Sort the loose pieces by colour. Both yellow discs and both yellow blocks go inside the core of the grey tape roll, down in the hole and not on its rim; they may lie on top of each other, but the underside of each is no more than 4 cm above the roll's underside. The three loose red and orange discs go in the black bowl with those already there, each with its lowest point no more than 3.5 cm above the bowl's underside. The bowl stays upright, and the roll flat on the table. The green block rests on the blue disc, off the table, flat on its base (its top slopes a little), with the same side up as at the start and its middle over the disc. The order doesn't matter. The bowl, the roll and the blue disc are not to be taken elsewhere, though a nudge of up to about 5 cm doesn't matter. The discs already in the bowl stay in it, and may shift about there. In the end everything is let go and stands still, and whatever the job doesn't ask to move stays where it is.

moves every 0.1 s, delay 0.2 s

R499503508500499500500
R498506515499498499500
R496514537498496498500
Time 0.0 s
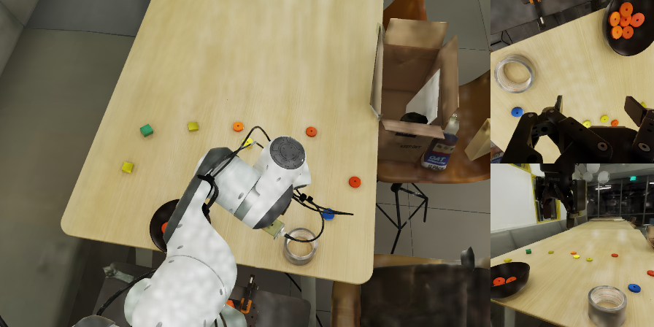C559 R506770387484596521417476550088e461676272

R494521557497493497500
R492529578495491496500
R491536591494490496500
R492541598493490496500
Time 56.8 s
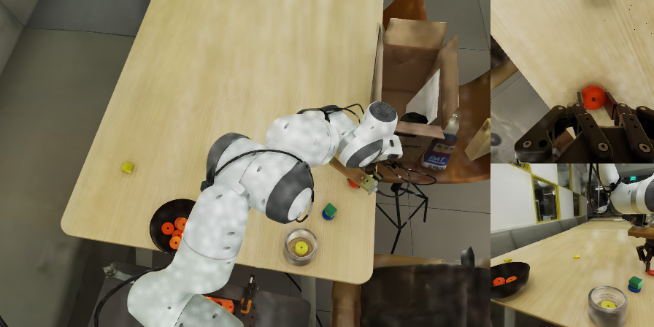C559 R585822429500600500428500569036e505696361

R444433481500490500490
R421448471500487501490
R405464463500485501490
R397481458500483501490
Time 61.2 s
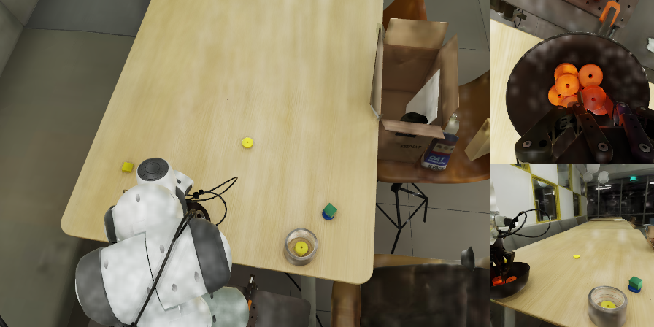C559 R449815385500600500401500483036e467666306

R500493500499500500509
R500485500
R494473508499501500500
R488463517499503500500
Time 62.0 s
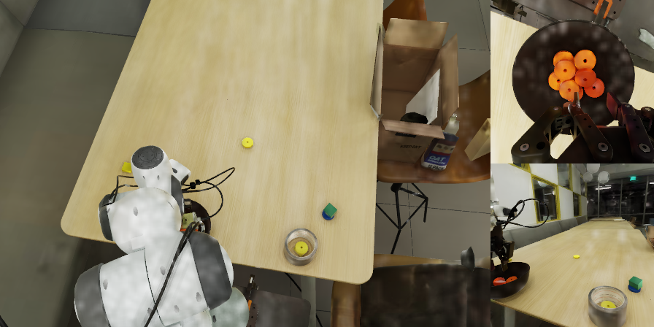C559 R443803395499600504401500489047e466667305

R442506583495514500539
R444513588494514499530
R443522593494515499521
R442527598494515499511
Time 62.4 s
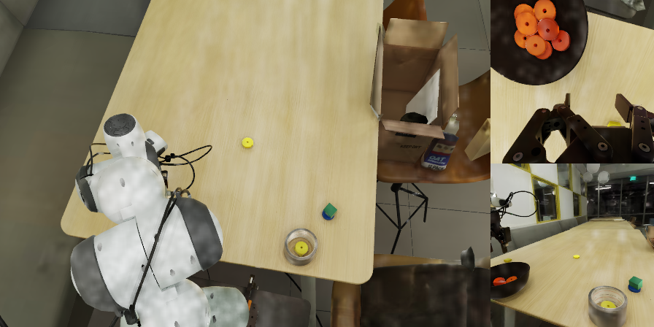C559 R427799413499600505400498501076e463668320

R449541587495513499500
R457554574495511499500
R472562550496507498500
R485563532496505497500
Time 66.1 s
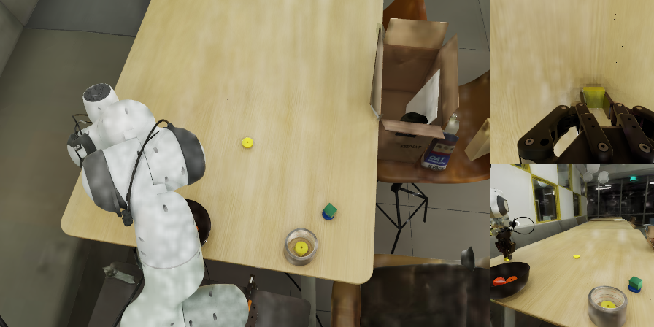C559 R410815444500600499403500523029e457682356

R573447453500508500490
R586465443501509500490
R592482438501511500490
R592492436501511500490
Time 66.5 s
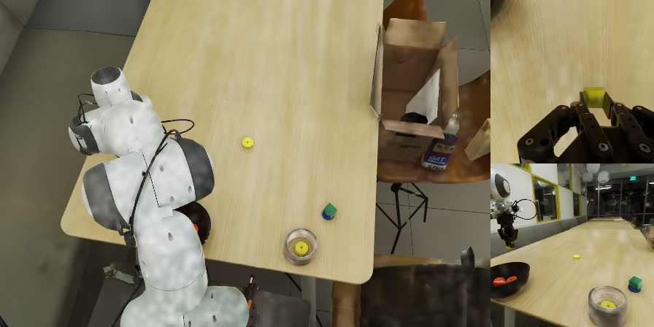C559 R425801438500600499405500532029e461675343

R590496438502511501490
R588497441504511501490
R586497443505511501490
R585496444505511501490
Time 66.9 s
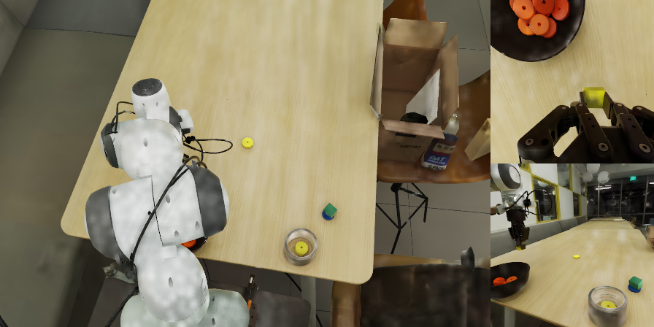C559 R456800420501600496411503546029e467668325

R584496445505511501490
R583496447505511501490
R583496448505511500490
R584497449505510499490
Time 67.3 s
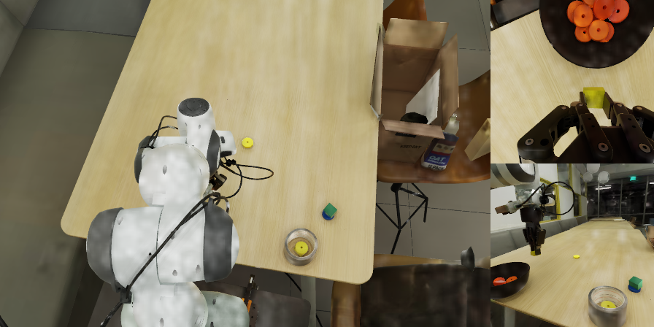C559 R479799407500600495418502557029e469667314

R584497449505510499490
R584498450505510498490
R584499451504510498490
R583501452504510498490
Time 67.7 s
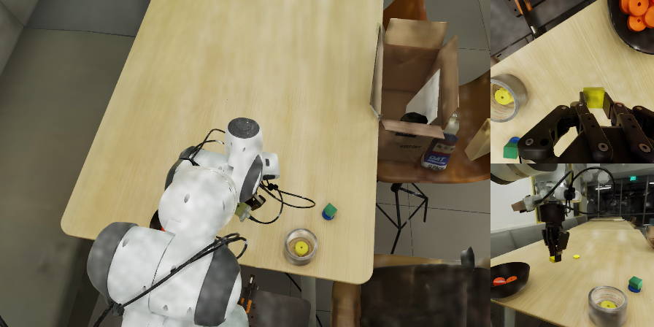C559 R508799391498600496428501569029e471667304

R580506459504509498490
R579511466503508498490
R562522477502505497490
R547532485501502497490
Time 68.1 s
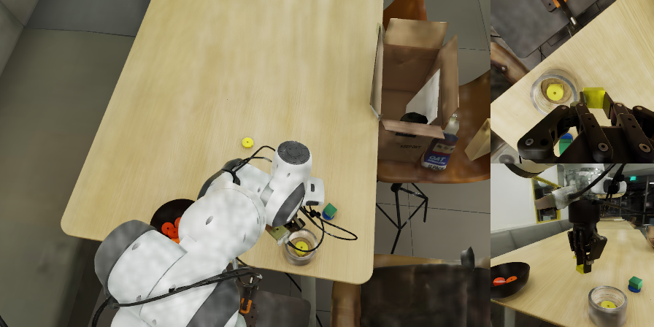C559 R529799379497600499437499577029e473667303

R528541494500500497490
R516546499
R506539498
R499532497
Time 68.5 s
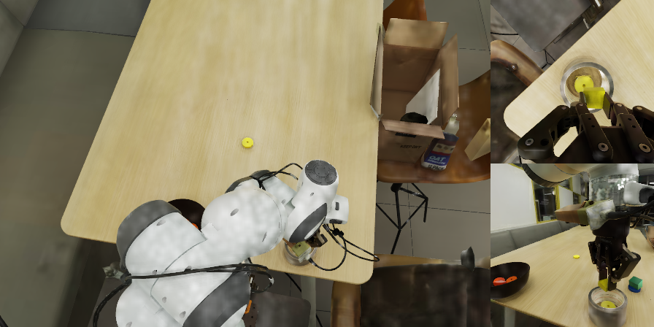C559 R539810375499600499440500580029e478667311

R498520498502498499490
R497510500503498499490
R498504501503498499490
R498501502504498499490
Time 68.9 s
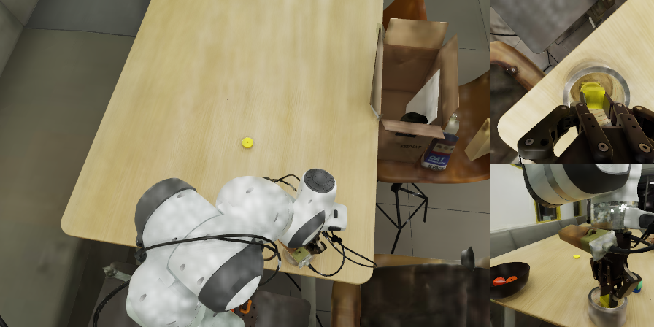C559 R539816374499600497440502580029e481668317

R498500502504498499490
R498500502504497499490
R498500500503498499490
R498500500
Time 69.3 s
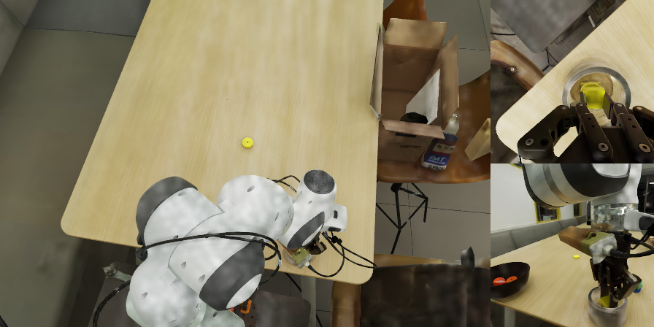C559 R540816374499600498440501580029e482668318

R498499500
R498498500
R499497500
R499498500
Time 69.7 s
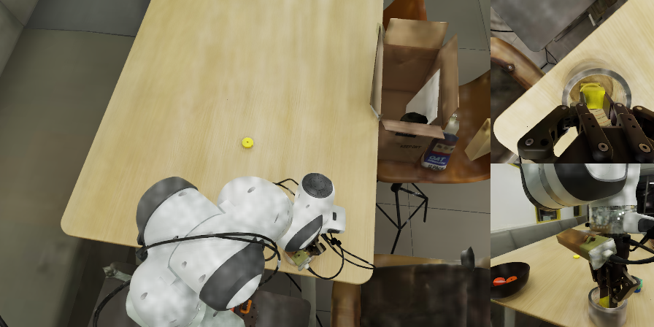C559 R539817374500600500439500579029e482668317

hold
hold
hold
hold
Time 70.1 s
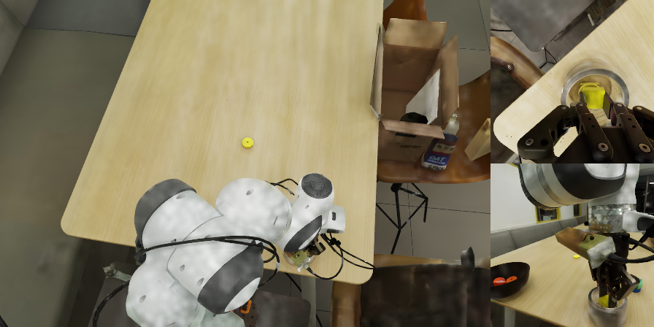C559 R539816374500600500439499579029e481668317

hold
R501501500499500500514
R501501499499500500506
R501494499499500500506
R501486499
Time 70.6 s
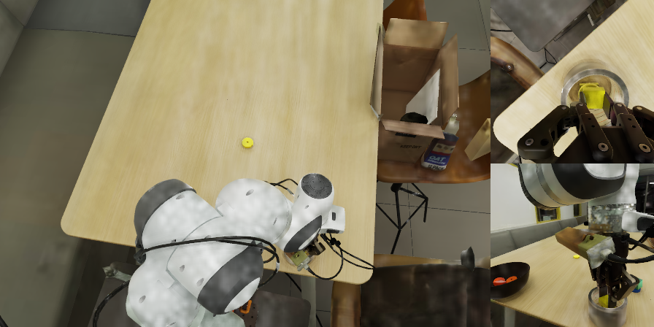C559 R539816374500600500439499579036e481668316

R501470501499499500500
R500456502
R494453519499495499500
R488455535499492499500
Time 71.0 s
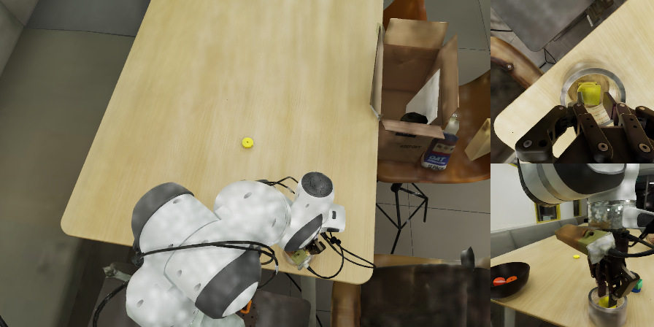C559 R538812375499600501438499578035e479667313

R478467557499488499500
R472479572498485499500
R468491582497484500500
R467499587496484500500
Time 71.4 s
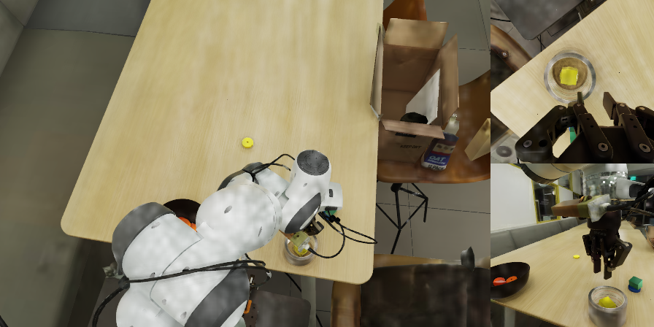C559 R533800388500600503429498570035e476667309

R470505589495484500540
R472508590495483500540
R473510591495482500540
R472510592495481501540
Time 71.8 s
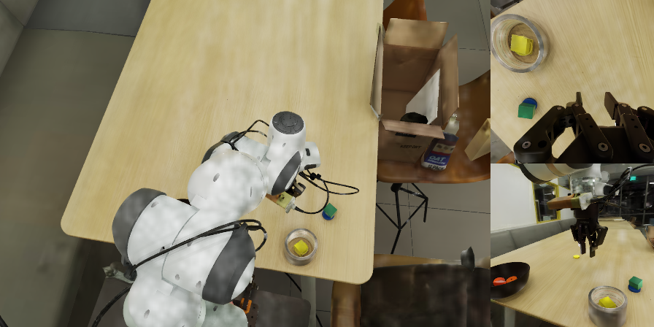C559 R520797415501600504416499555052e477668323

R472511593496481501531
R471512594496481501522
R472523596496482501513
R473533598496482501500
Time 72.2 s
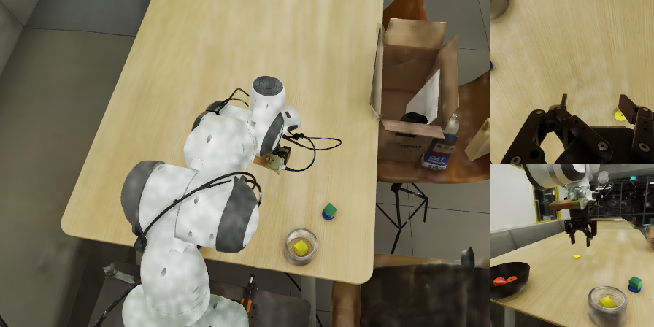C559 R512797437501600503408499540085e478673339

R479549582496486501500
R485562565496489501500
R492565541496493501500
R497561526497495501500
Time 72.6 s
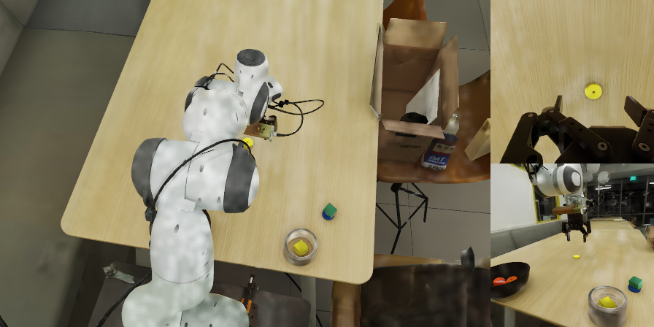C559 R504806461501600502403500525088e478682356

R499547513
R498534504
R497520501
R497511502
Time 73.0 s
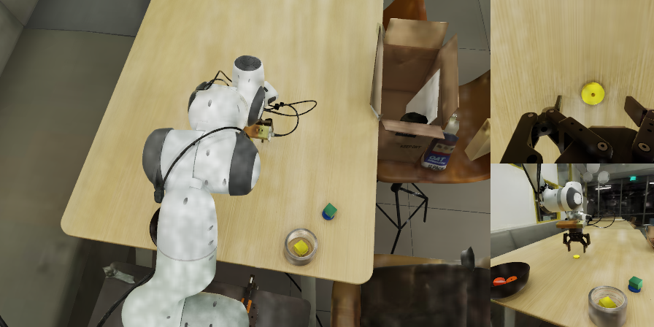C559 R504820464501600499402501521088e479691366

R497507502
R497507502
R497507501
R497507501
R497507501
R498506501
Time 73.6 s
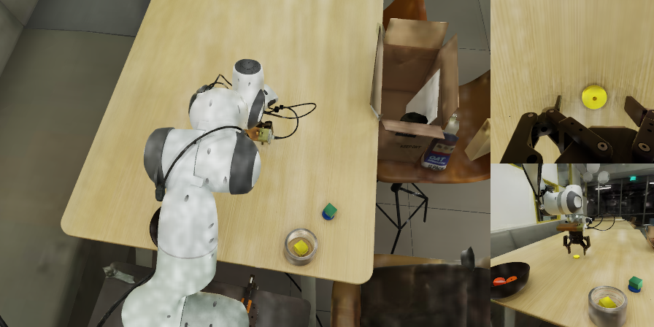C559 R503822465501600499402501521088e480692368

R499505500
R500502500
hold
hold
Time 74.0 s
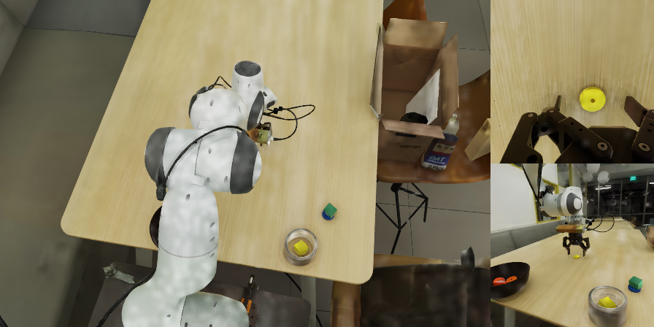C559 R503824465500600499402500521088e480693368

hold
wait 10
R500499499500500500460
R500499499500500500460
R500500499500500500460
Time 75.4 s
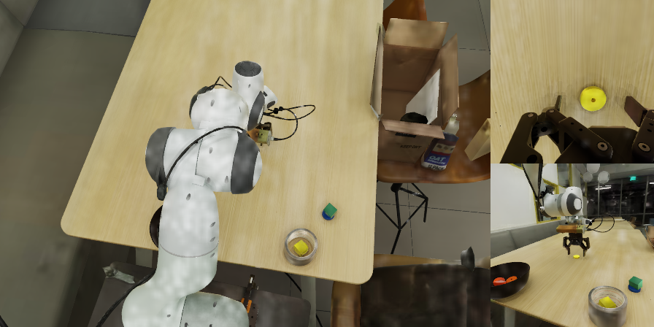C559 R503823465500600500402500521084e480693368

R500500499500500500460
R500501499500500500460
R500501499500500500460
R500501499500500500460
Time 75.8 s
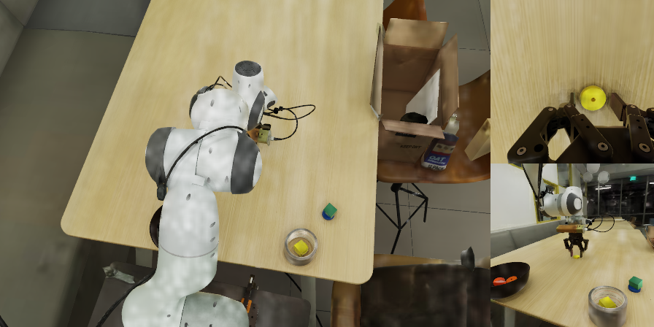C559 R503823465500600500402500521045e480693368

R500501499500500500464
R500494499500500500464
R500486499500501500464
R502466493500502500490
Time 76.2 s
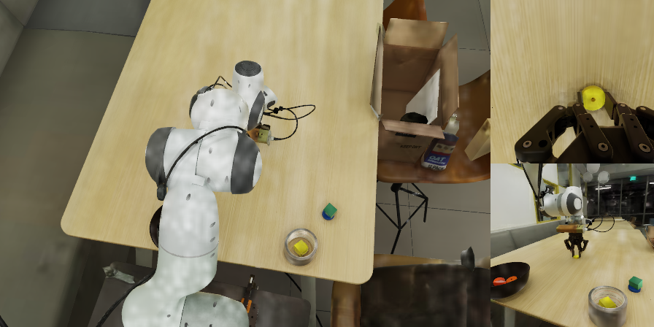C559 R503823465500600500402500521036e480692368

R504447487499503500490
R511437466498507500490
R518433446498511500490
R525448425498516500490
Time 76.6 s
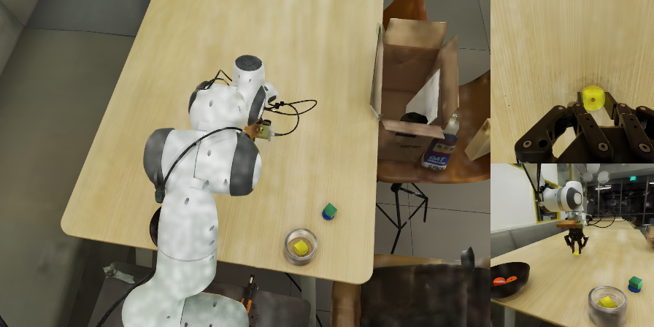C559 R504813465500600501402500522036e480687362

R528464410498519500490
R529482401498521500490
R529492399499521500490
R529497402500521499490
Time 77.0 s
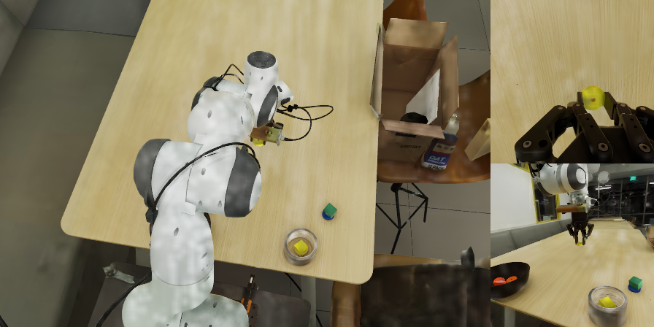C559 R514799441499600499408499539036e479676345

R529498405501521499490
R530497406501520498490
R531495408501520497490
R531495410502520497490
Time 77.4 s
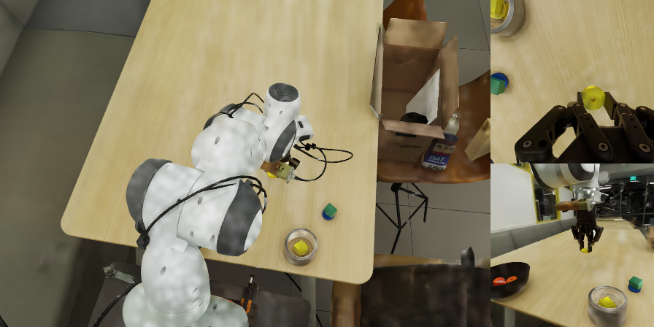C559 R523800417497600498416499554036e479670329

R531495412502520497490
R531499423502519497490
R533503434502517497490
R527510449501514497490
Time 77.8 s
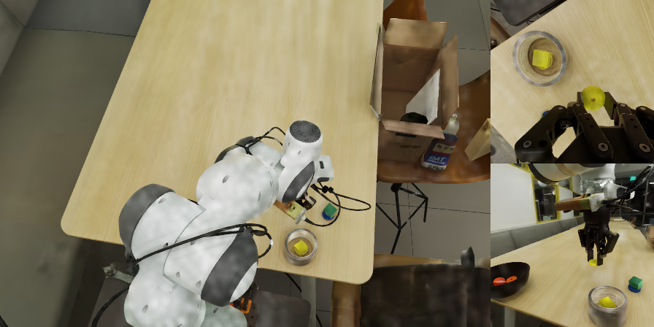C559 R534801388497600499429499571036e477667313

R522516460501511497490
R515525476500508496490
R510532488500505496490
R505530492499503497490
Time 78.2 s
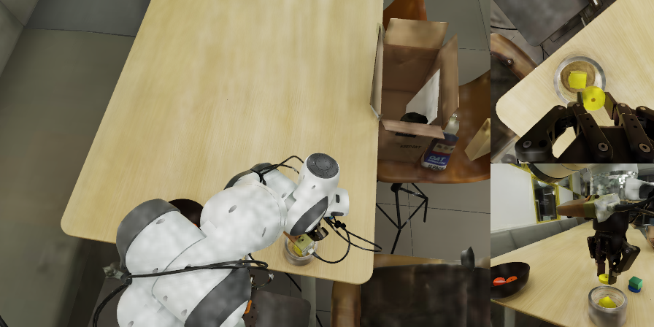C559 R538804377497600501437498577036e477667309

R502527493498502497490
R503517495499502498490
R505509498499502498490
R507503501
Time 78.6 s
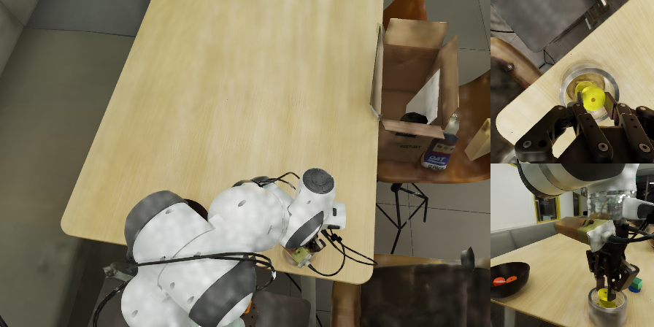C559 R537812374498600500437499578036e479667311

R508500502500502498490
R508500502500502498490
R508500502500502498490
R507500502
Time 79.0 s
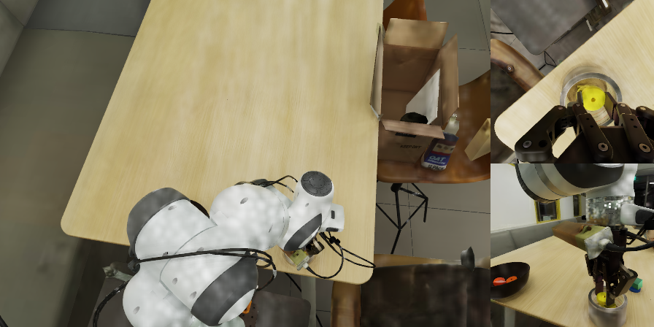C559 R537813373498600500438499578036e479667313

R506501502
R505501501
R503500501
R502500501
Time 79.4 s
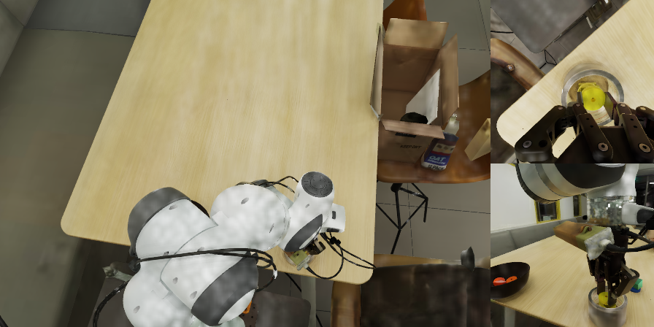C559 R538813373500600500439499579036e480667313

hold
hold
hold
hold
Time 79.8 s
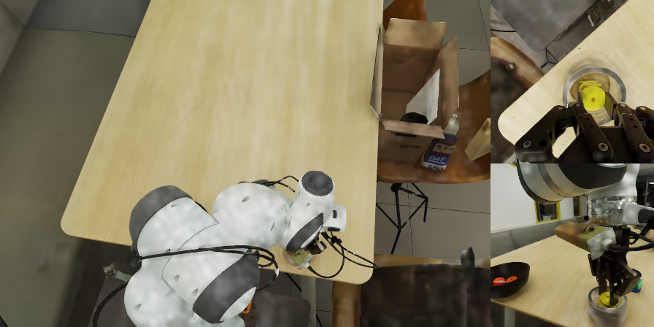C559 R539813374500600500439500579036e480667313

hold
R499500500500500500514
hold
R499493500
R499485500500500500496
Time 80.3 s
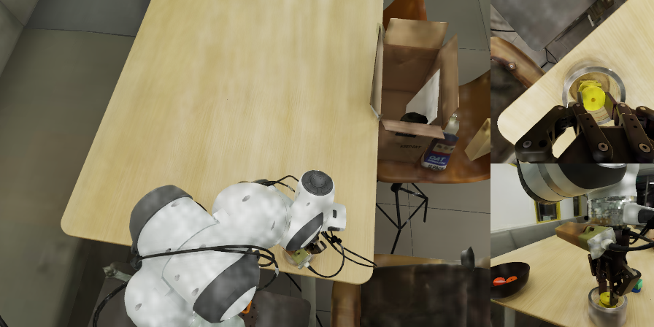C559 R539813374500600500439500579042e480667313

R499462500500500500489
R498440499500500501491
R497421499
R496410498
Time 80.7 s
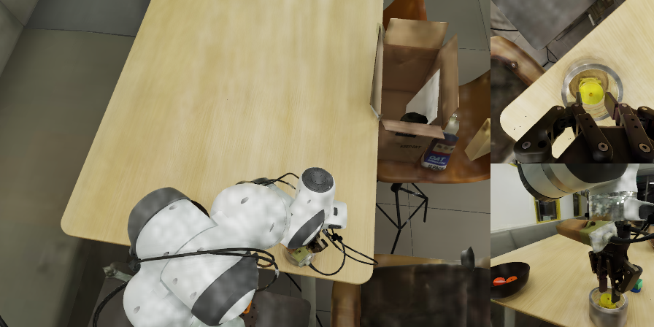C559 R540808374500600499439501579039e477667309

R495417495
R494428493
R494450492500500500540
R495466493499500500540
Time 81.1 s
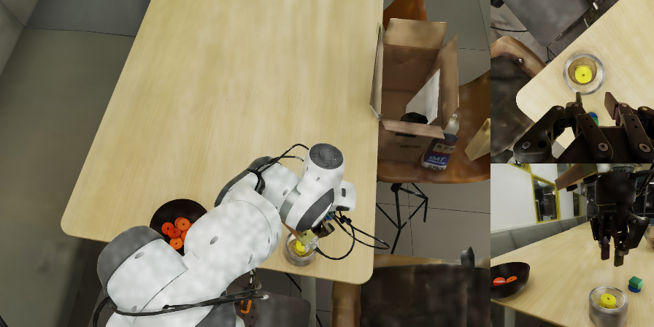C559 R540782376500600501439499579041e469668294

R496482494499500500540
R497491494498500500536
R497496494498500500527
R497497495498500500517
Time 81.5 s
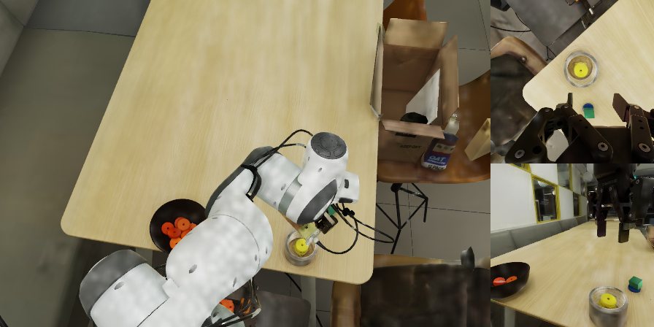C559 R540777375500600501439499579075e466669289

R497497495499500500508
R497497495
R498497496
R498497497
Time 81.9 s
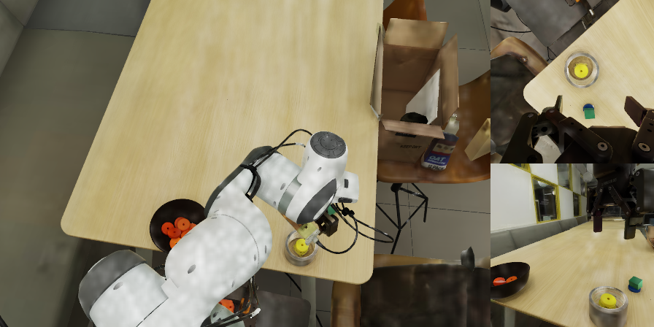C559 R539777375500600500439500579088e466669289

R498498498
R498499499
hold
R498501501
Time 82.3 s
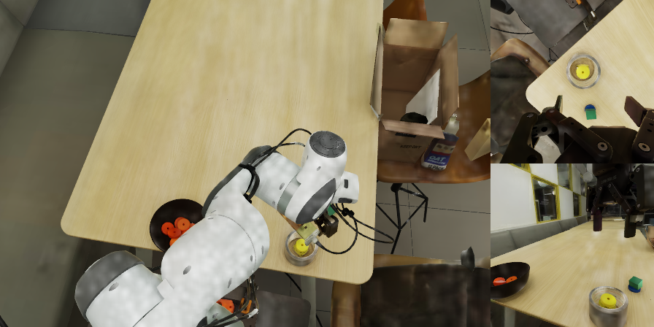C559 R539776374500600500439500579088e465669288

R498502501
R498502501
R498502501
R499502501
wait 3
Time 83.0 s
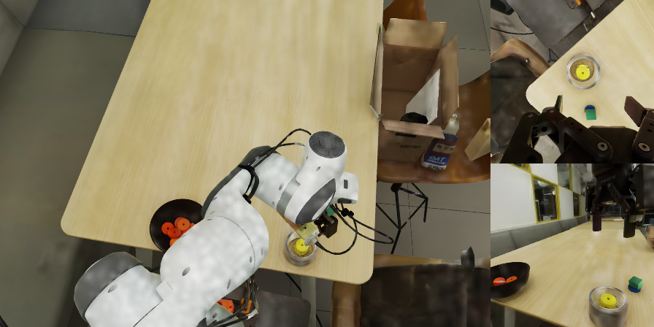C559 R539776374500600500439500579088e465669288

hold
hold
hold
hold
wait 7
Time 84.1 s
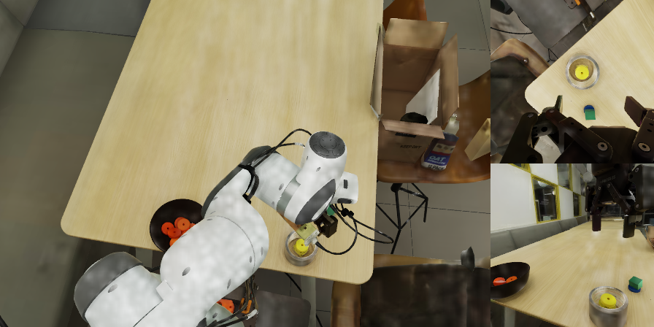C559 R539776374500600500439500579088e465669288

hold
hold
hold
hold
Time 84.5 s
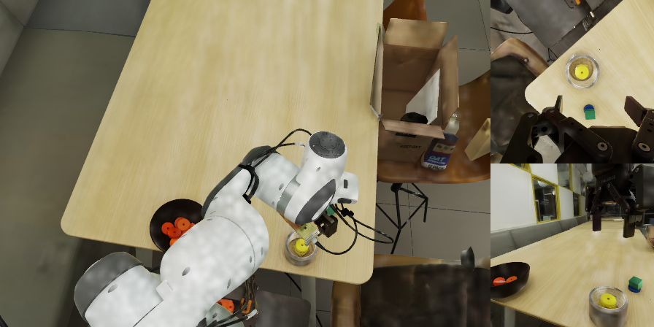C559 R539776374500600500439500579088e465669288

done
